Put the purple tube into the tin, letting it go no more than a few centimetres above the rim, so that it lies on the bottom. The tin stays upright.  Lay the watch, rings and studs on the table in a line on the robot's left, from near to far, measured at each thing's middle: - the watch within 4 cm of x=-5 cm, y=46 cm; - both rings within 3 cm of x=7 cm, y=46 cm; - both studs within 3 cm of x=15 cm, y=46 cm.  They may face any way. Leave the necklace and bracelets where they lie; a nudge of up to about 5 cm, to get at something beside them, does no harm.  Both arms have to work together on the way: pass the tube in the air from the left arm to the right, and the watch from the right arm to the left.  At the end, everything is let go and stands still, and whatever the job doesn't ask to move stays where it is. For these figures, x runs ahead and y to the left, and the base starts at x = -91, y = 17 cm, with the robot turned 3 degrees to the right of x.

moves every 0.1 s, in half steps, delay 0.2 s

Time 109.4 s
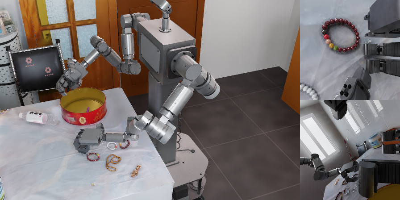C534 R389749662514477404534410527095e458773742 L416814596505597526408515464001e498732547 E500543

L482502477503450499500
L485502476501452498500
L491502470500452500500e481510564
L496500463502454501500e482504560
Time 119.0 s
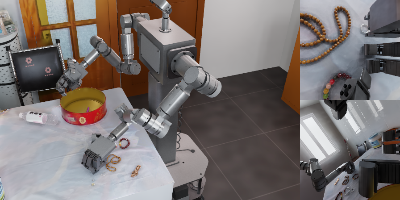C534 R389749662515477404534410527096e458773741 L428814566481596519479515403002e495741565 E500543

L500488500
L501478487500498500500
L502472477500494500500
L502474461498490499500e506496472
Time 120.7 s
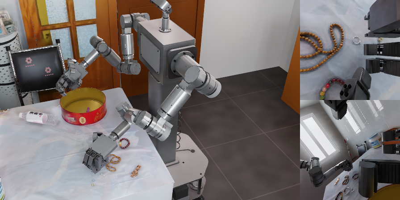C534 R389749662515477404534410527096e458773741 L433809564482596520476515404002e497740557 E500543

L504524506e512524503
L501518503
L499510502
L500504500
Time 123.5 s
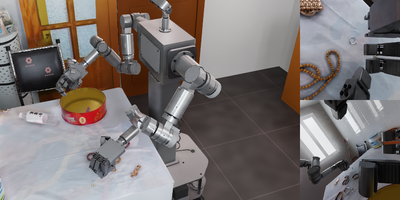C534 R389749662515477404534410527096e458773741 L441806551482596520474515404002e503737542 E500543

L501500513500510500500
L502500529500520500500
L503500558500538500500
L503500582500552500500
L505500592500560500500
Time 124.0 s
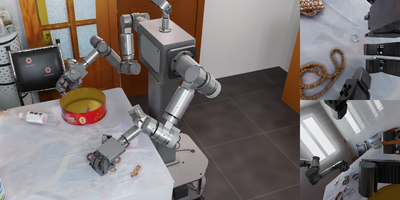C534 R389749662515477404534410527096e458773741 L441806559486596523459515410002e503735541 E500543

L505500596499564502500
L504500598499564502500
L506500599500564500500
L504498598500564500500
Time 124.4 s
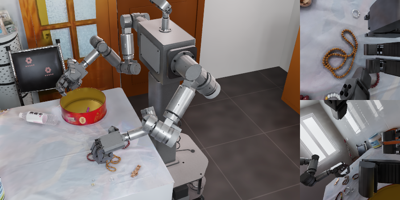C534 R389749662515477404534410527096e458773741 L442806580497596527423515438002e503730538 E500543

L504498598500564500500
L504500598499564502500
L504500598497564501500
L505498596497562501500
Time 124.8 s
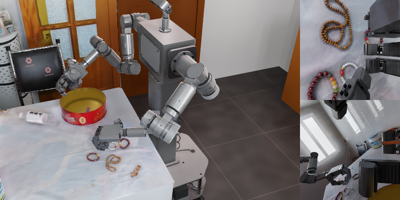C534 R389749662515477404534410527096e458773741 L443806601510596526403515480002e501723538 E500543

L503498591499558502500e492490508
L503500563500542500500e499504502
L502502540498528499500
L500502520497512501500
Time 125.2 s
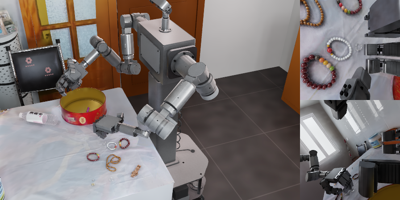C534 R389749662515477404534410527096e458773741 L444806620520596519404516522002e498719540 E500543

L499500506
hold
hold
hold
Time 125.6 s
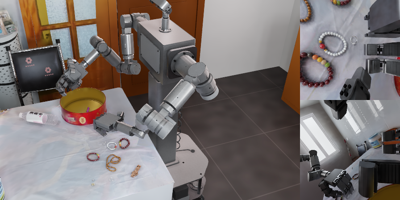C534 R389749662515477404534410527096e458773741 L444806622520596518405516525002e498720540 E500543

L510508493
L518516484
L518528484
L515536485
L510530493e514532493
L503522497e511526494
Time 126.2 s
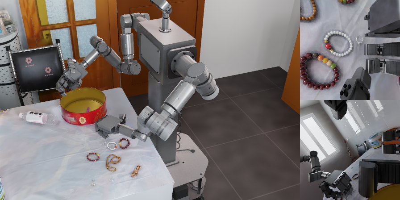C534 R389749662515477404534410527096e458773741 L447811619520596517405515526002e500722539 E500543

L496512494
L491506490
L483502475500510500500
L474500460500518500500
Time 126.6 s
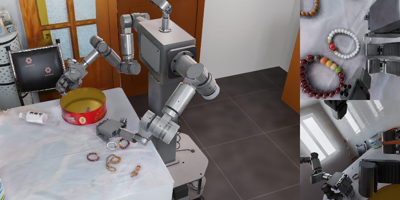C534 R389749662515477404534410527096e458773741 L447814617521596518405516527002e501725538 E500543

L473500448498532504500
L472502444498542504500
L464502453499530502500
L454502460497516503500
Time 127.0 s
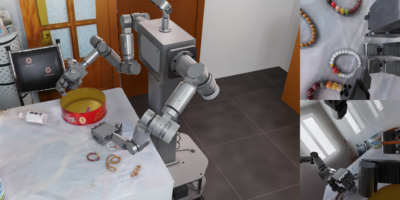C534 R389749662515477404534410527096e458773741 L442813607525596515412516545002e501724539 E500543

L453502477497488501500
L449502486499464502500
L456500491501452498500
L464500497501450498500
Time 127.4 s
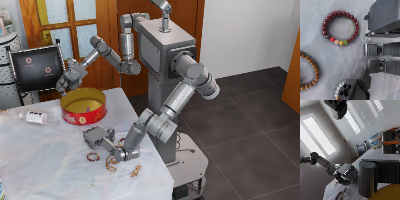C534 R389749662515477404534410527096e458773741 L430814601521597515408514535002e500726541 E500543

L468502494501450498500
L471502496503450497500
L472502494505450498500
L474502495505448498500
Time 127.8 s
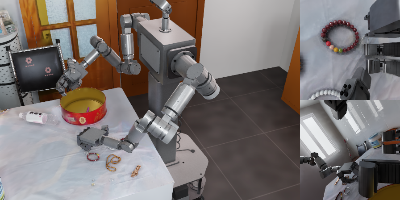C534 R389749662515477404534410527096e458773741 L422813599513597521401514498002e500727541 E500543

L474500490503450497500
L474502489503450497500
L475500487502450501500
L478504486503448499500
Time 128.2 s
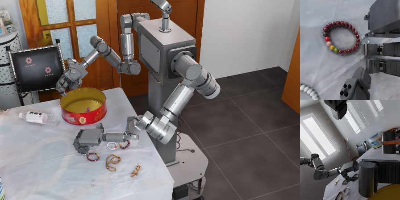C534 R389749662515477404534410527096e458773741 L417813596506596526407515466002e498732546 E500543

L481504483503450499500
L483504479501450498500
L486502478501450498500e477512582
L488502477502450501500e478506589
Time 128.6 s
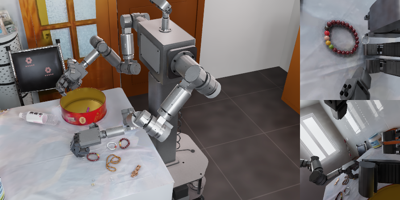C534 R389749662515477404534410527096e458773741 L412814592496596526426515434001e495737559 E500543

L491502472500450500500
L495502472501450498500
L508504467503454499500
L520502461502460501500
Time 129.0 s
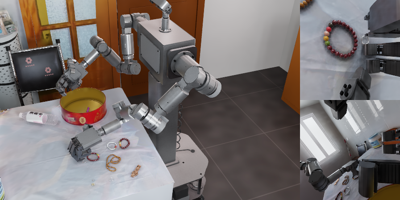C534 R389749662515477404534410527096e458773741 L410813584485596522460515410001e492740575 E500543

L534502458500474500500
L544502456500486500500
L544502450500482500500e502500470
L543502449498474499500e500500489
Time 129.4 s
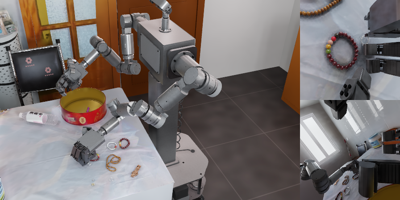C534 R389749662515477404534410527096e458773741 L417813575480596520477515404001e493741579 E500543

L546502455498478499500
L551502459500484500500
L553502460501492498500
L554502463
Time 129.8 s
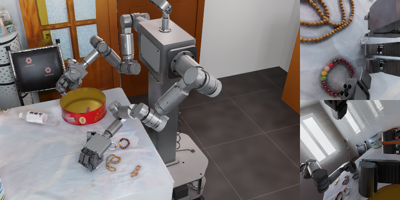C534 R389749662515477404534410527096e458773741 L427814566478596517491515402002e494742572 E500543

L550502467
L543502471e524518451
L534500478e523520462
L525502483
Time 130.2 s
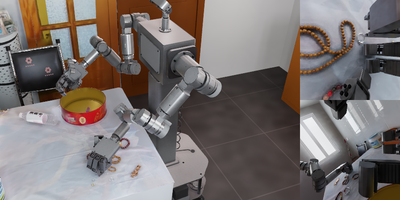C534 R389749662515477404534410527096e458773741 L436814561479596517491515402002e496743564 E500543

L514500489
L506498496
L494482495
L487466490
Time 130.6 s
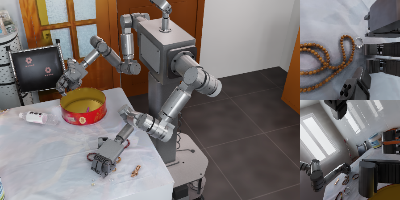C534 R389749662515477404534410527096e458773741 L440813558479596517491515402002e498742557 E500543

L491442465499500502540
L497426444499500502540
L517418437500500500540e516450420
L534410434500498500535e527448414
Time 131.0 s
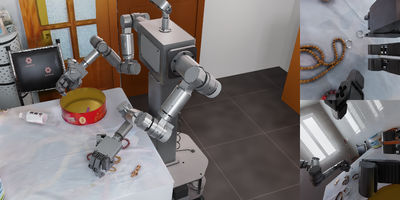C534 R389749662515477404534410527096e458773741 L439800551479596517491515402045e499735548 E500543

L538408434499498502520
L539408436499500502506
L532428448
L522448461
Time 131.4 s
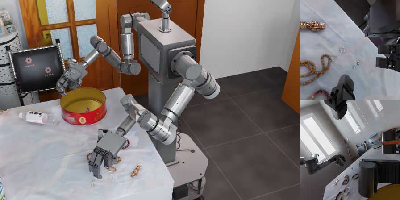C534 R389749662515477404534410527096e458773741 L446781538478596517491515402072e504724534 E500543

L511476481e518490479
L503494493e510506491
hold
hold
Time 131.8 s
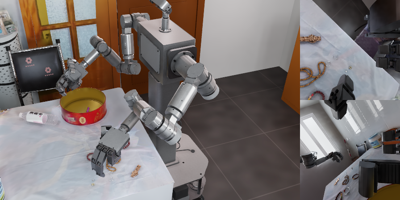C534 R389749662515477404534410527096e458773741 L449776534478596517491515402072e507718528 E500543

hold
L495512511500502500460
L488524521500506500460
L479546541500512500487
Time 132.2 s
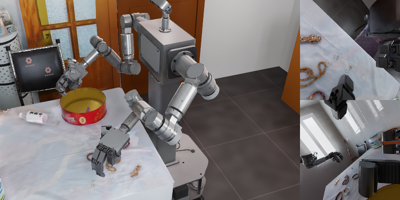C534 R389749662515477404534410527096e458773741 L448778535478596517490515402024e506721530 E500543

L473566560500516500475
L470576572501520498506
L468576571501520498505
L468576571500520500505
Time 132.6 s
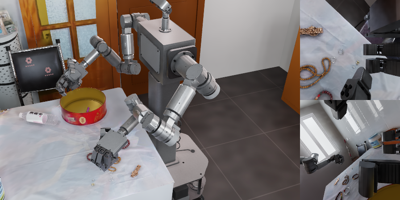C534 R389749662515477404534410527096e458773741 L442791548481596519478515404001e504729537 E500543

L472572568500520500500
L480554550500514500500
L487536534500508500500
L493516516
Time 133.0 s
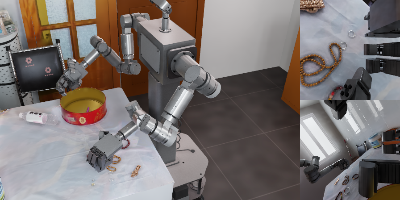C534 R389749662515477404534410527096e458773741 L437804559484596521467515407001e502737544 E500543

L498504505
hold
hold
L509508509
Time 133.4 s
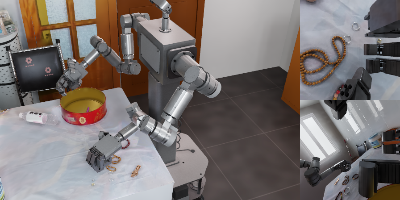C534 R389749662515477404534410527096e458773741 L437806561484596521466515407001e502740547 E500543

L518516519
L522528521
L522534521
L514532513
L503524503
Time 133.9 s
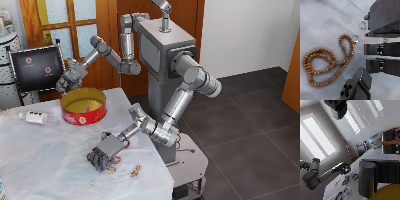C534 R389749662515477404534410527096e458773741 L440811565484596521466515407001e502743549 E500543

L500514500
L499506502
L500502500e492492503
Le492492503
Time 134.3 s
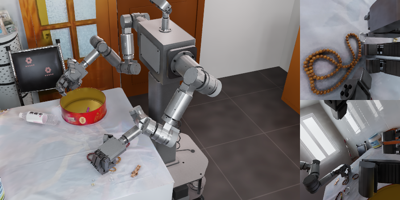C534 R389749662515477404534410527096e458773741 L441814565484596521466515407001e503745551 E500543

hold
hold
hold
L500504500
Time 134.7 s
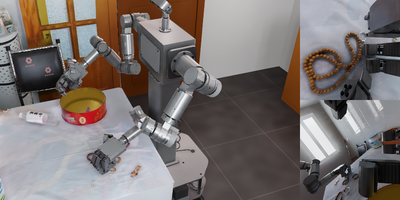C534 R389749662515477404534410527096e458773741 L441814565483596521466515407001e502744552 E500543

L500504500
hold
L500504500
hold
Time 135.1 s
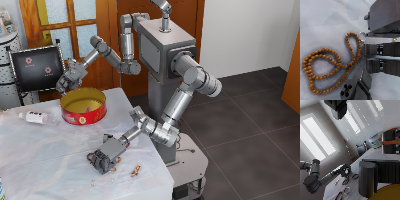C534 R389749662515477404534410527096e458773741 L440814565483596521466514407001e502744552 E500543

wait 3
L500498500
L502496501
hold
hold
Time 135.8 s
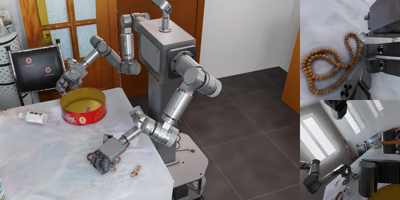C534 R389749662515477404534410527096e458773741 L441814565484596521466515407001e502744552 E500543

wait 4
L502498501
L503496503
L508498508
L512500508
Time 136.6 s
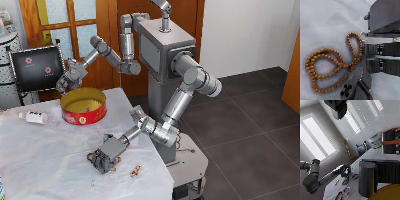C534 R389749662515477404534410527096e458773741 L441813566484596521466515407002e502744552 E500543

L509502504
L508502501
L508502497
L508502492
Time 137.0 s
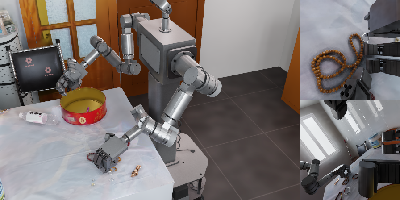C534 R389749662515477404534410527096e458773741 L443813567484596521466515407002e502745552 E500543

L510500487
L513500482
L513500482
L513500482
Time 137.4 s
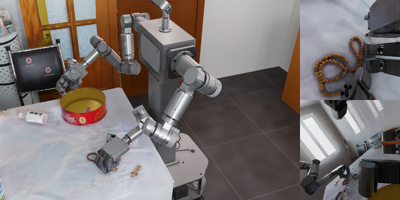C534 R389749662515477404534410527096e458773741 L445814565483596522466515407001e503745550 E500543

L507500490
L502498496
L490478498
L484462493
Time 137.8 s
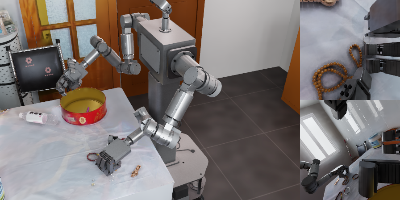C534 R389749662515477404534410527096e458773741 L447813563484596522466515407001e504742547 E500543

L479464484
L476470476
L485484485
L495496496
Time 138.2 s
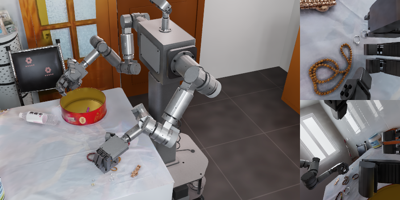C534 R389749662515477404534410527096e458773741 L442806559483596522466515407001e503739545 E500543

hold
hold
L502488490500500500540
L504478480500500500540
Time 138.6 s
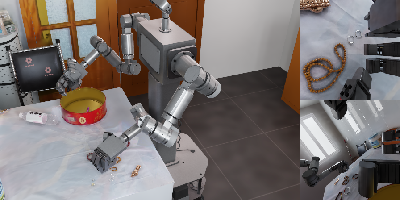C534 R389749662515477404534410527096e458773741 L442805559483596522466515407013e503736542 E500543

L511456461500500500540
L514436443500500500535
L514428434500500500519
L516422430500500500506
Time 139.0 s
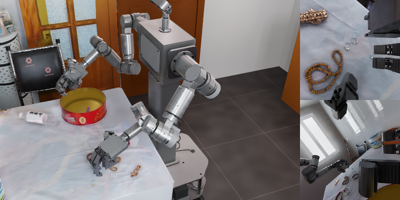C534 R389749662515477404534410527096e458773741 L445795550484596522466516407069e506727534 E500543

L517424433e546440435
L514430438e552448442
L510448454
L507466470
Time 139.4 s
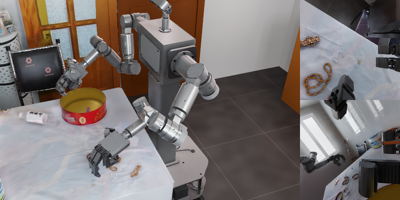C534 R389749662515477404534410527096e458773741 L448779537484596522466516407072e513715523 E500543

L504486486
L500496496
hold
hold
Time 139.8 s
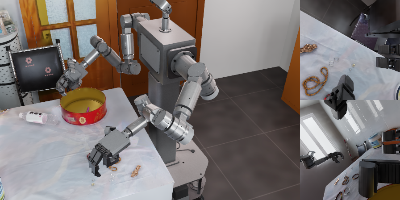C534 R389749662515477404534410527096e458773741 L448776534484596522466516407072e517711519 E500543

hold
hold
hold
hold
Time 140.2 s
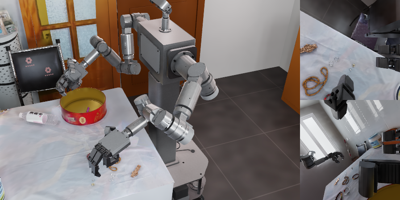C534 R389749662515477404534410527096e458773741 L448776534484596522466516407072e517711519 E500543

hold
hold
hold
hold
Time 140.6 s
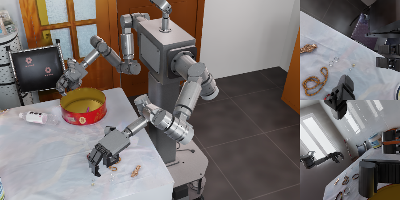C534 R389749662515477404534410527096e458773741 L448776534484596522466516407072e517711519 E500543

hold
hold
hold
hold
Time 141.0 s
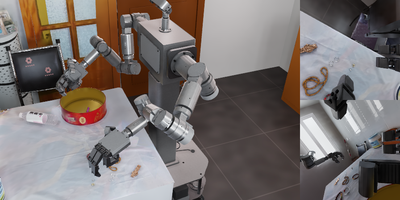C534 R389749662515477404534410527096e458773741 L448776534484596522466516407072e517711519 E500543

done
